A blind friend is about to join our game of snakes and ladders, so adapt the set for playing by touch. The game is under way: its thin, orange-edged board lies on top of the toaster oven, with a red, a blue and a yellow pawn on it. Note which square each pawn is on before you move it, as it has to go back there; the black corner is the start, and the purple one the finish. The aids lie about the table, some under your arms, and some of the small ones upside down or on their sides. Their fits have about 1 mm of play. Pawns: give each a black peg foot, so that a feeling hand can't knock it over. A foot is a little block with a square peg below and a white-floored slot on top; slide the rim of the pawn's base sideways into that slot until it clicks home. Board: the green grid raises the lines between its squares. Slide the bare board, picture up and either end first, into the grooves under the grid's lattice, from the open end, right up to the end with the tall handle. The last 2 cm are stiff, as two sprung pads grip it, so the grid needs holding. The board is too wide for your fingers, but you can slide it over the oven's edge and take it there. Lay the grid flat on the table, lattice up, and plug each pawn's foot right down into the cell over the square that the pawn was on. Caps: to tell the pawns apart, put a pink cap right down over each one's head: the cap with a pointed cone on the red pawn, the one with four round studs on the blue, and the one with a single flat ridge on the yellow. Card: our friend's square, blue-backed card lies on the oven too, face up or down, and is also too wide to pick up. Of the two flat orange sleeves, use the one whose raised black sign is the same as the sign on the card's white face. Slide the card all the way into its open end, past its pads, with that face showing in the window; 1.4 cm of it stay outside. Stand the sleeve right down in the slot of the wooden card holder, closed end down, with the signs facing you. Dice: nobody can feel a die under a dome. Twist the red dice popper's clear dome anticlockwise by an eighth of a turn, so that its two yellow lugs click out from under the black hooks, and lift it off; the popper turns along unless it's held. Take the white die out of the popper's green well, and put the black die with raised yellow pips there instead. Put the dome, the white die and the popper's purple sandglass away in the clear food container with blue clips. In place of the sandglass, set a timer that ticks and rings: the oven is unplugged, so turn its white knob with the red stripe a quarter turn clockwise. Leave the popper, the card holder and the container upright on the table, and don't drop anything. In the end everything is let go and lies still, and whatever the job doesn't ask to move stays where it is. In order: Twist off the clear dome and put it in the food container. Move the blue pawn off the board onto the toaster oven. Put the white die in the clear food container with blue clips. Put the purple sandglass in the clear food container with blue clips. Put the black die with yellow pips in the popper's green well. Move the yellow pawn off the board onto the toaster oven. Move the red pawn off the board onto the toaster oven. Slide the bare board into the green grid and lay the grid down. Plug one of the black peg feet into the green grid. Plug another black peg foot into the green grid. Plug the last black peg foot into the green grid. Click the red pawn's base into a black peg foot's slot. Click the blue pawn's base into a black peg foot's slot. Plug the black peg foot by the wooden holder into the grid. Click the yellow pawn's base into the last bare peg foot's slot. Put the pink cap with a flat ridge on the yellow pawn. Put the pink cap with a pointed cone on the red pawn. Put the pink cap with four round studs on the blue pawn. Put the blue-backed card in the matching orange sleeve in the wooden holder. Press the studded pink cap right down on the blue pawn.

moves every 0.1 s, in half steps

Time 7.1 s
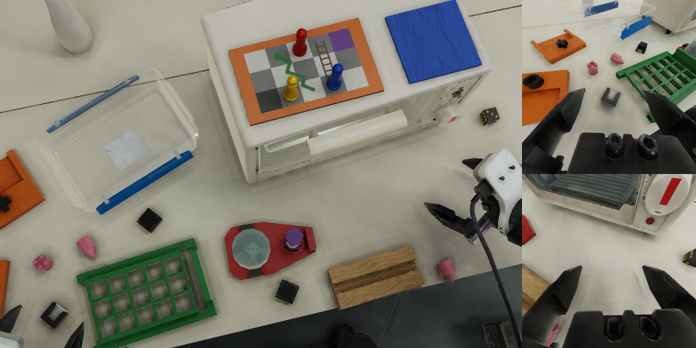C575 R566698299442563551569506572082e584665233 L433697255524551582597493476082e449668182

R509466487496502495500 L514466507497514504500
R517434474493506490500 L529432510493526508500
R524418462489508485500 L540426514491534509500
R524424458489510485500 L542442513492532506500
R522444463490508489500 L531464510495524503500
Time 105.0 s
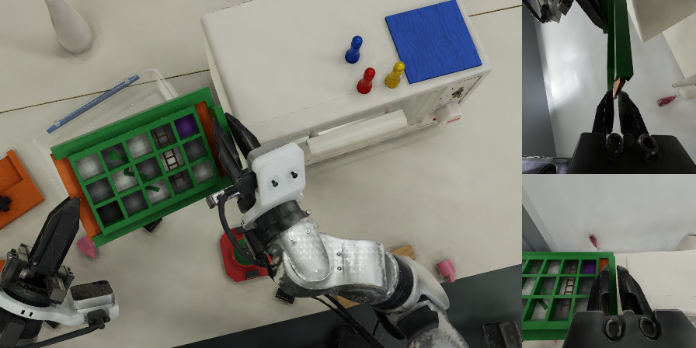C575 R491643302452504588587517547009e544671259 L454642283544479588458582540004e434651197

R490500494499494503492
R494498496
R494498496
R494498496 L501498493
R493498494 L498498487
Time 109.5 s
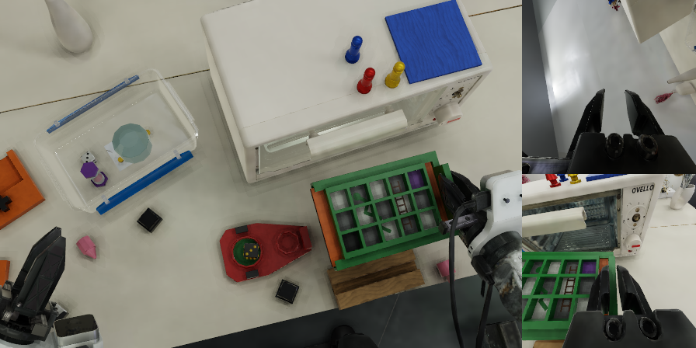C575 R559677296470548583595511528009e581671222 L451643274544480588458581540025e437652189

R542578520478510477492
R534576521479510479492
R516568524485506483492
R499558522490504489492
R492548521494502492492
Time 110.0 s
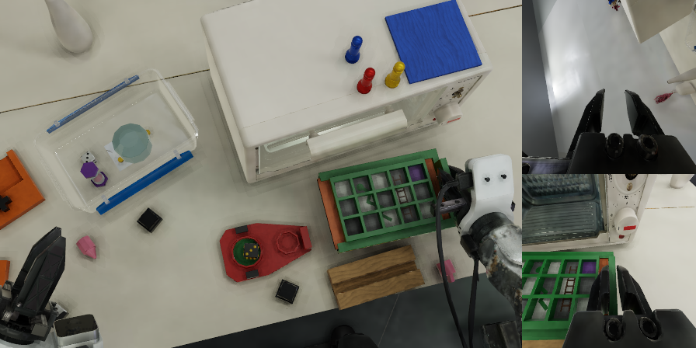C575 R562690302479558578597504523009e580671227 L451643274544480588458581540025e437652189

R492542515495502494492
R494534512495502494492
R495528509496502495492
R500522504
R504520498
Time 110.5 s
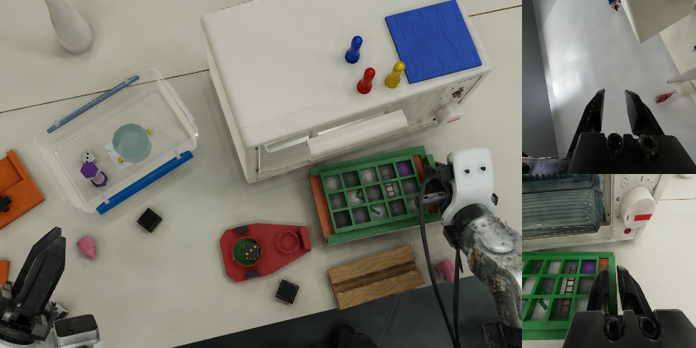C575 R560696305482561577598502522009e578673230 L451643274544480588458581540025e437652189

R505520497
R505520496
R505522496
R505516496
R505510496
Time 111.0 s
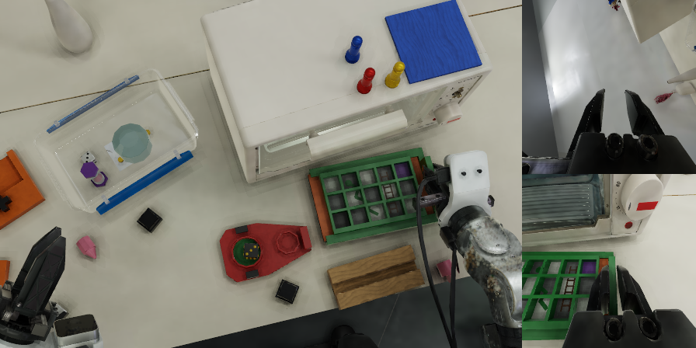C575 R560699305482560578598502521009e578674229 L451643274544480588458581540025e437652189

R504506494
R504506494
R504506494
R504506494
R504506494
R504506494
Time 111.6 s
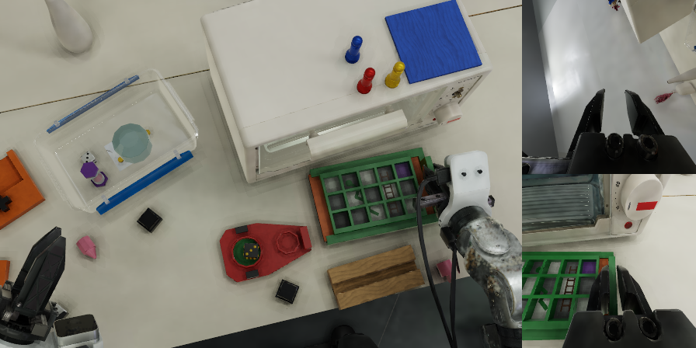C575 R560699305482560578598502521009e578674229 L451643274544480588458581540025e437652189

R502506495
R503506496
R503506496
R501506497
R501504497
R501504497
R501504497
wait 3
R499502498500500500518 L477502508490502489500
R500502500500500500518 L455504517483504477500
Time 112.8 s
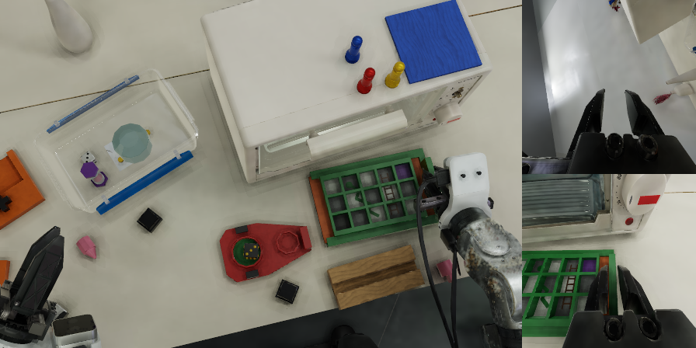C575 R561700304482562576598501522018e578674229 L449644275544481588460584538025e436651190

R501498502500500500514 L456518529473506471500
R496486511507500501500 L467532538469506468500
R498466505505500502500 L488548541464508471500
R500450500 L498558543463508473500
R501438493 L512566539458508478506
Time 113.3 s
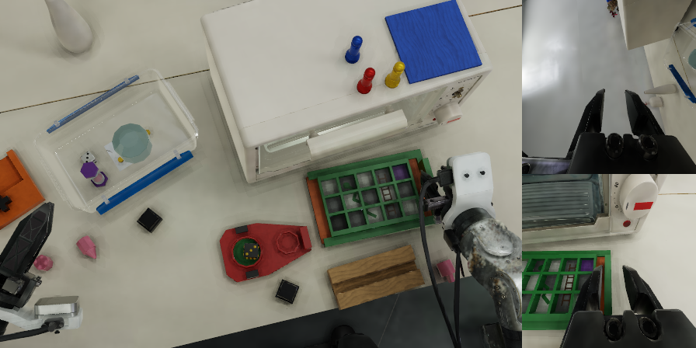C575 R561696303482562576598501522025e579673229 L446650284548492588480596520026e432644201

R500436491 L520574537455508479506
R501454493 L530580535453510485506
R499476498 L540580532452514487500
R501490502 L548578526451516494500
R501494502 L551574520453518498500
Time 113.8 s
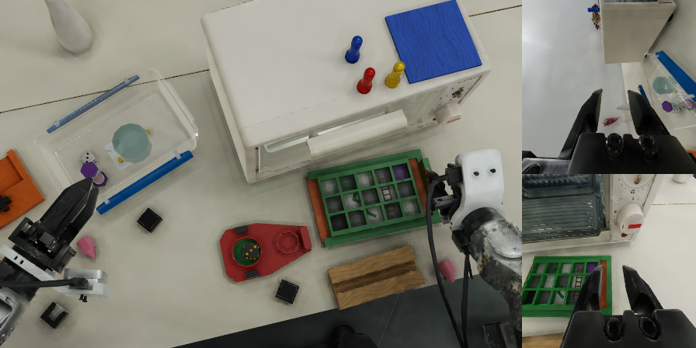C575 R561690302482562577598501522025e580671230 L454665292555514582489599490033e432649212

R501494502 L554568516454518502500
R501494502 L555564514455518503500
R501496502 L554560507458518509505
L555556503460520510505
L551554500462520513505
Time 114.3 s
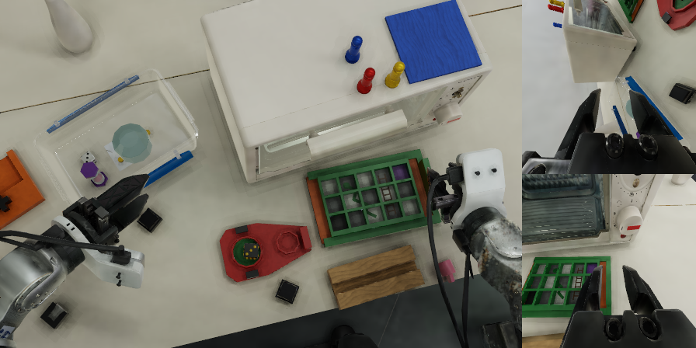C575 R561690302482561577598501522025e580671230 L466679294565540565482591462037e434654222

L548550499461520516500
L543548493464518522500
L538546491465516523500
L527542487468516526500
L525536488468516526500
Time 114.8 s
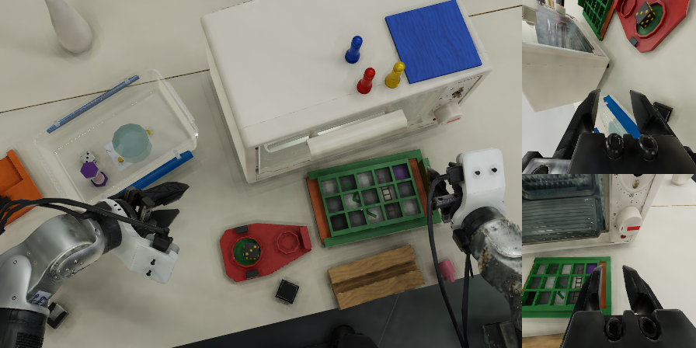C575 R561689302482561577598501522025e580671230 L475690292563565541462573443039e438655230

L512534488470514530505
L506532488471512532505
L494526487472510535500
L488522488475508536500
L478514491476504538500
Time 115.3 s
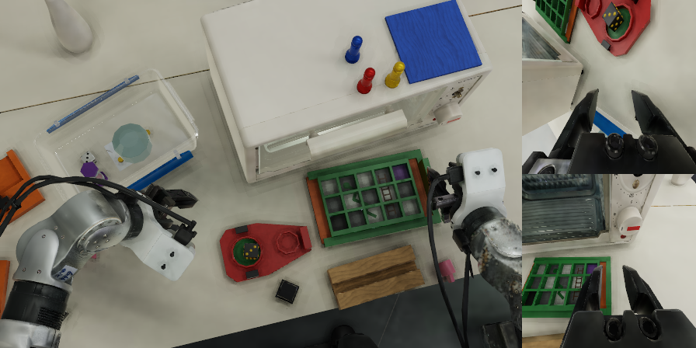C575 R561689302482561577598501522025e580671230 L474697288547586520443547433043e441654237

L472510493476502538500
L463502497479500539500
L460498499480498538500
L470494501489498527500
L471492505491496524500
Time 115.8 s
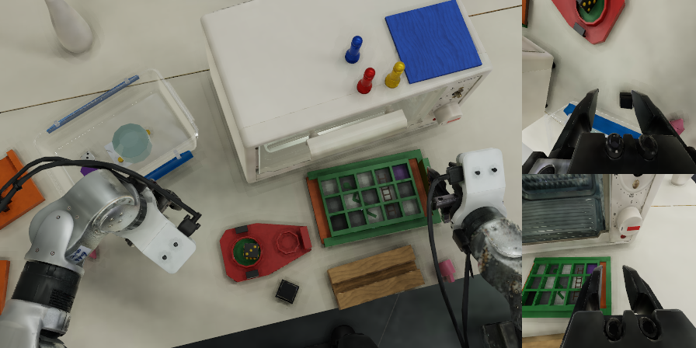C575 R561689302482561577598501522025e580671230 L468699286526596506435522427043e443651241

L472488507493496523500
L471486509494496525500
L475486507497496521500
L481488507499498516500
L483488510497496517500e504472514
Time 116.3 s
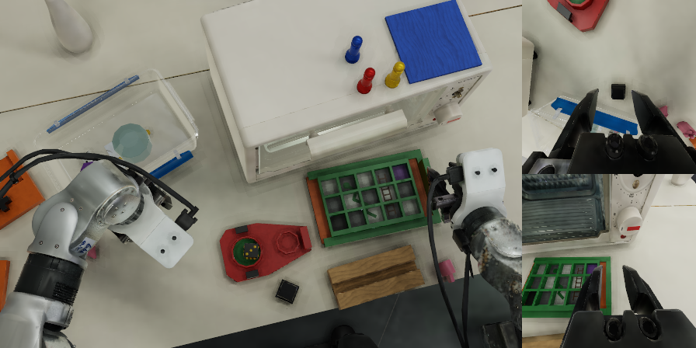C575 R561689302482561577598501522025e580671230 L463698286514599500435509424043e445650243

L481488511497494521500e508468516
L478490510493490523500
L481494507494490520500
L488490508499494512500
L493488508502498508500
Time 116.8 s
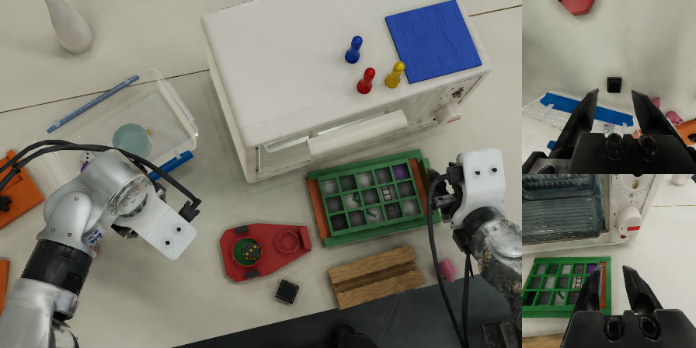C575 R561689302482561577598501522025e580671230 L461698286503600496439499421043e446646245

L495488509504500505500
L495488509504500505500
L496488511504502505500
L497492508
L497496504
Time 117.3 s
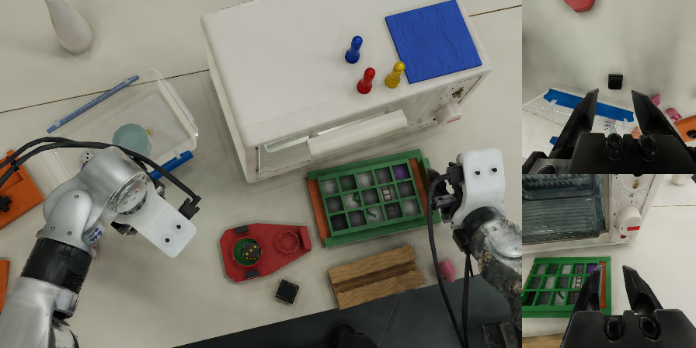C575 R561689302482561577598501522025e580671230 L461696287501600498438499421043e446646246

hold
hold
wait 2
L498514501500496500500
L498526501
L498534501500494500500
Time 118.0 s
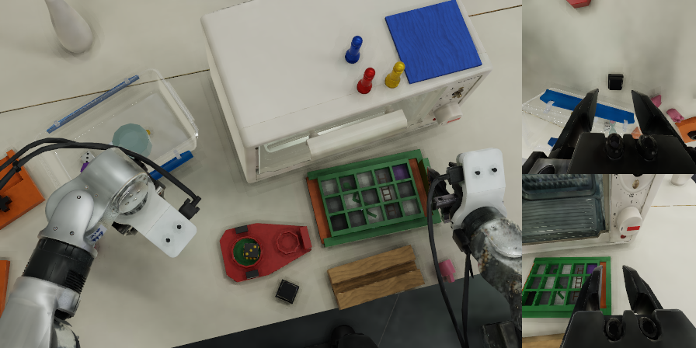C575 R561689302482561577598501522025e580671230 L460698288501600498439499421043e447646246

L498532501
L500522500
L499518498499498498500
L500520496e501496502
L501522497e504498503
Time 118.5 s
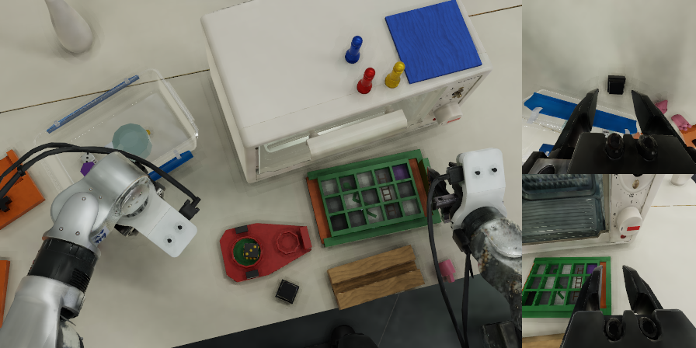C575 R561689302482561577598501522025e580671230 L459702288500600499440499420043e447648246

L503522496
L504522498
L505516497
L502512495
L500508496
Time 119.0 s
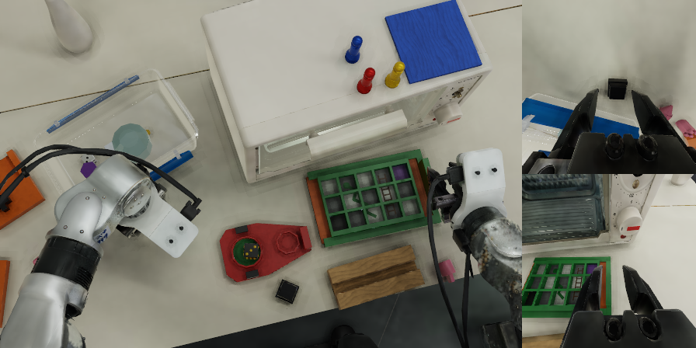C575 R561689302482561577598501522025e580671230 L460705288500600498441499419043e448648247

L502506495497498499460
L500506496497498499460
L501506497498498501470
L503506496499500498476
L501504497500500500476
L501504497500500500476
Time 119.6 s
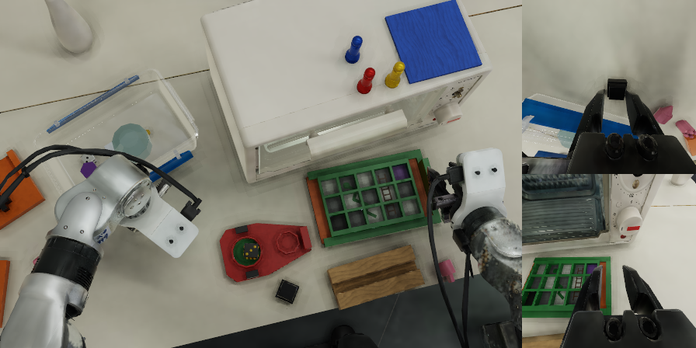C575 R561689302482561577598501522025e580671230 L460705288500600498441499419025e448648247

L500504496
L500504496
L501504497
L501504497
L501504497
L501504497
L501504497
L501504497
R485486492504494514500 L503488496
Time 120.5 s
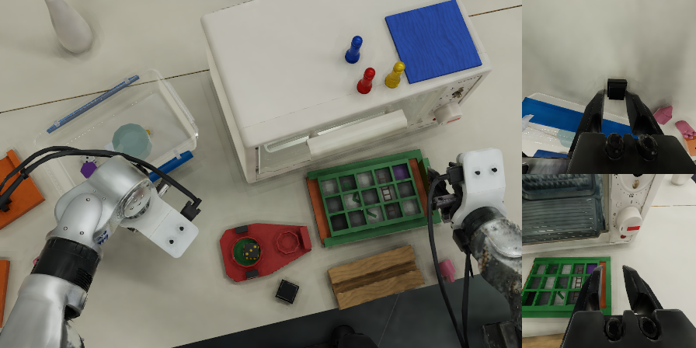C575 R561689302482561577598502522025e580671229 L460705288500600499442499419024e447648246

R471472485507486528500 L503472496
R458458478510480540505 L507450497499500494490
R456456477512480543505 L519430502503498483490
R454456473512480543506 L537430504508498470490
R454454473512480543500 L551438500512498459490
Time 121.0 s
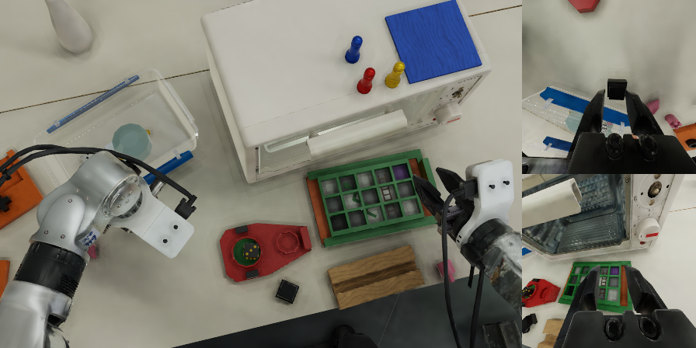C575 R554682298458548577590526534032e580672225 L462696287509600499443504418024e445645244

R456454472511478541505 L560444500514500454490
R456456472509478542500 L561448498513500452490
R458456471509478542500 L564450499513500452490
R457456470509478542500 L561448498513498452490e484490481
R459458469509478542506 L560448500515498451490e484492481
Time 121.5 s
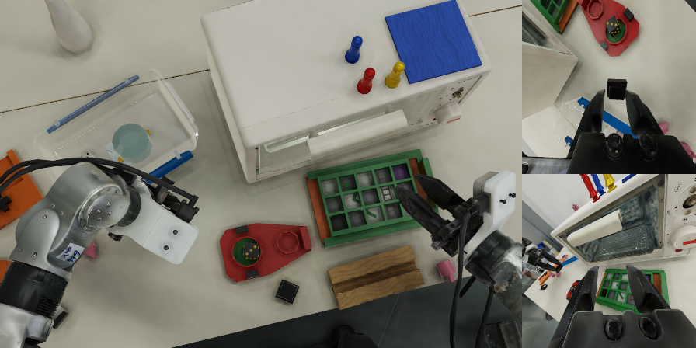C575 R546673292435526571573548549037e578674222 L473688285540591507450528418024e441644239

R459458469507478543506 L559450499513498452490
R459458469507478543506 L561450498512500450490
R460460468507478543500 L561446498515500451490
R460460468507478543500 L558444497515498451490
R458462467505478544500 L556444498515498451490
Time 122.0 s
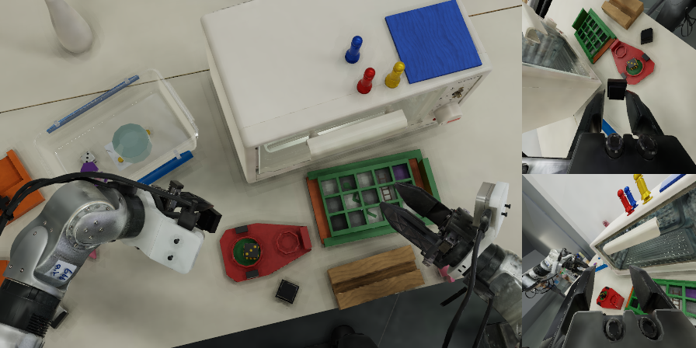C575 R538665287421500562548563561044e574677220 L485681284567573514465548420024e438645236

R458460467505476544500 L556444498515498451490
R460460466506476546500 L556442498515500451490
R459460464505476544500 L556440496515500451490
R461462463505476544500 L554440497515498451490
R462460461505476544500 L555440494515498451490
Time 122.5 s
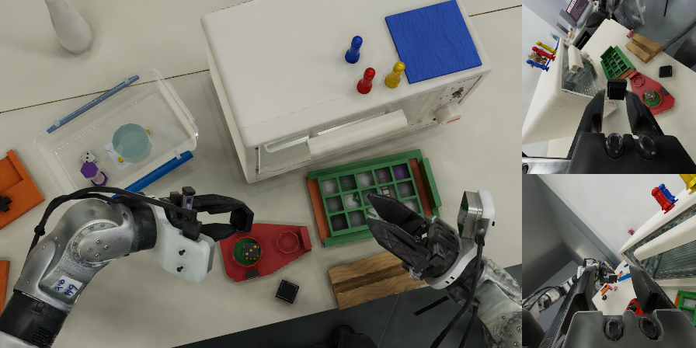C575 R531658281418472550518570569044e569680219 L496673283587545520486562423024e438650233

R462460458506476546500 L553440495515498451490
R472474469504482531500 L553440495515500451490
R482486480503488516500 L552438493515498451490e513540498
R490494489502494504500 L550438494515498451490e515542499
R492496493 L548440493516498455490
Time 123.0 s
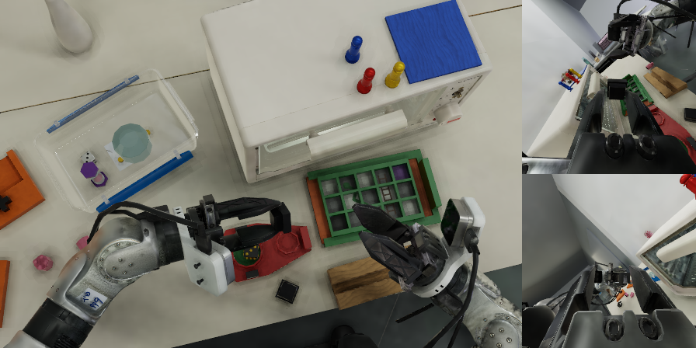C575 R528654278420458543502569572044e565682218 L508664282596511525511568427024e440657233

R492496493 L530456497513498472490
R492498493 L526460494512500474490
R495498494 L526462494512500474490
R498498496 L530462493510500471490
R499498498 L517472494508498481490
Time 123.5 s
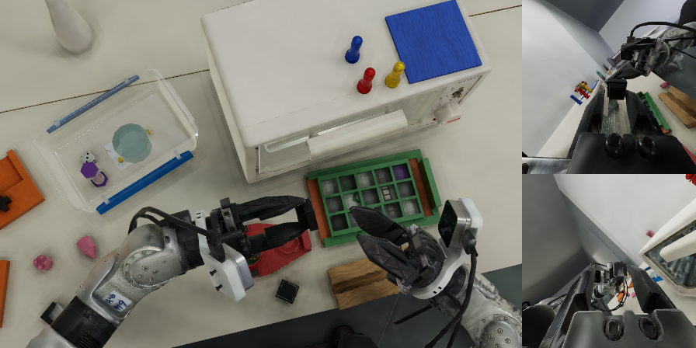C575 R527654277420457542501569572044e565682218 L514658282596491526525568432025e443662234

L514476496508500485490
L513476494508500485490
L515476495508500483490
L512478497507500486490
L514478496507500486490
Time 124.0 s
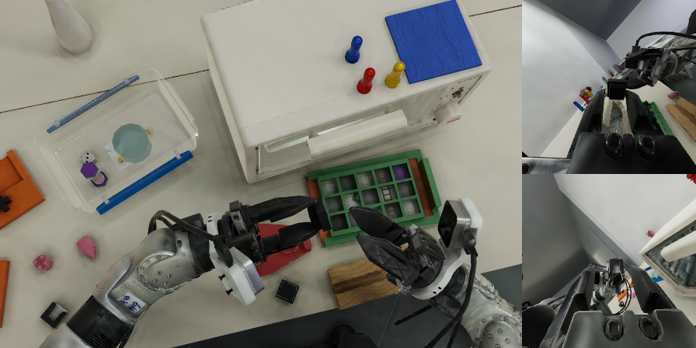C575 R527654277420457542500569572044e565682218 L517655281594480527533567434025e446665234

L514478496507500486490
L511480495506500488490
L505484496506500493490
L501488497
L500490496
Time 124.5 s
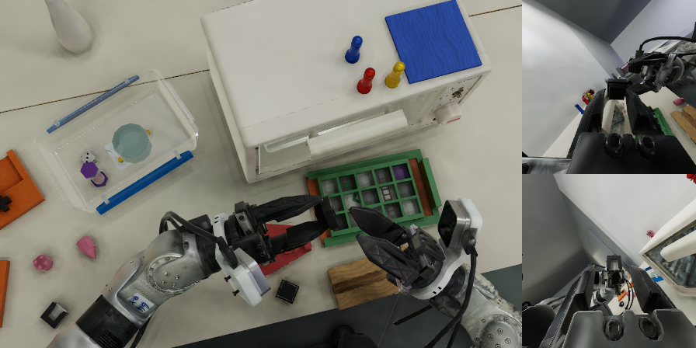C575 R527654277420457542500569572044e565682218 L519653281593475527537566435025e447667235

L500490496
L500490496
L501492497
L501494497
L501496497
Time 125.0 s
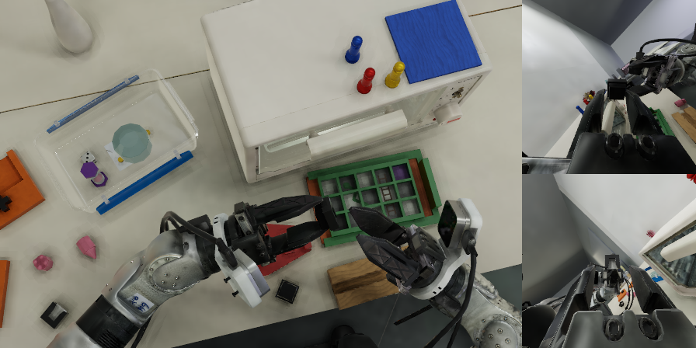C575 R527654277420457542500569572044e565682218 L519652281593474527537567436025e447667235

L501496497
hold
hold
hold
hold
R488496503
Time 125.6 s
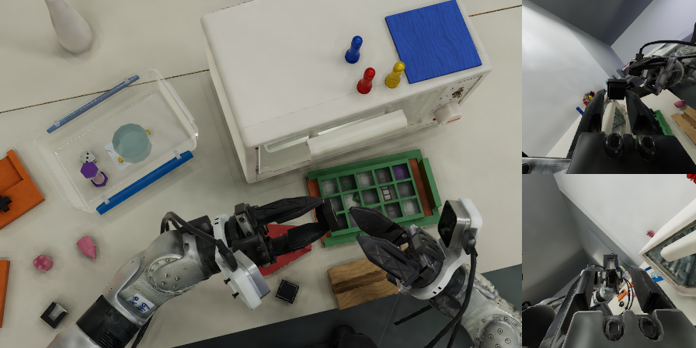C575 R527654277420458542501570572044e565682218 L519652280593473526537567436025e447667235

R479490508
R473486508
R477488508
R482490509
R484492508
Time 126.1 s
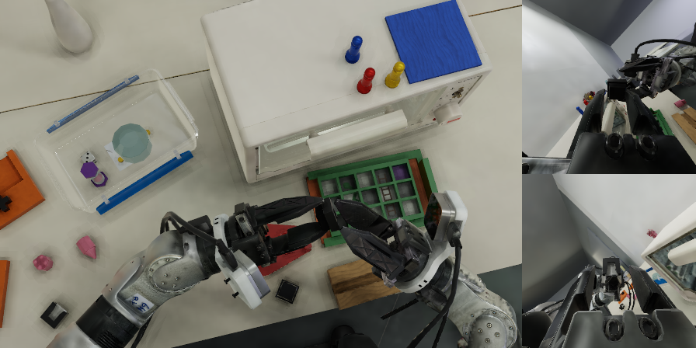C575 R522652279419458542501570572044e563683221 L519652280593474526537567436025e447667235

R484490508
R486490507
R487490506
R491494504
R495496503
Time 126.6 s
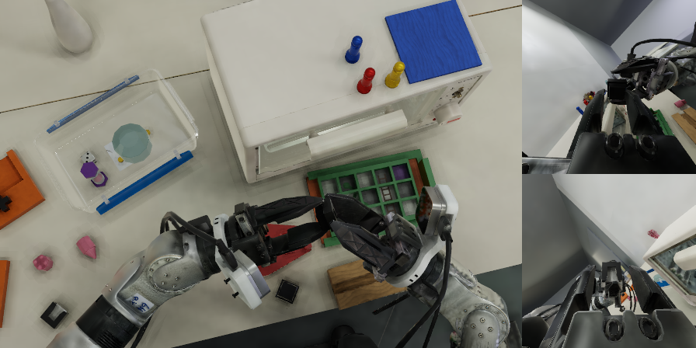C575 R520651280419458542501570572044e561684223 L519652280593474526537567436025e447667235

R498496501501500502460
R498498501501500502460
R498498501501500502470
R498498501501500502475
R498498501500500500475
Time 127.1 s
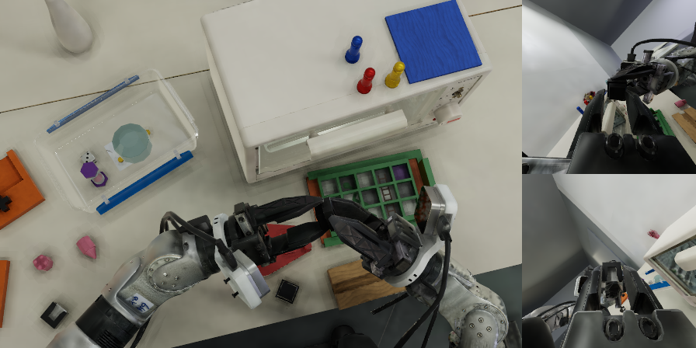C575 R520650280420458542501570572025e561684223 L519652281593474526537567436025e447667235

R500498500500498500475
hold
hold
hold
hold
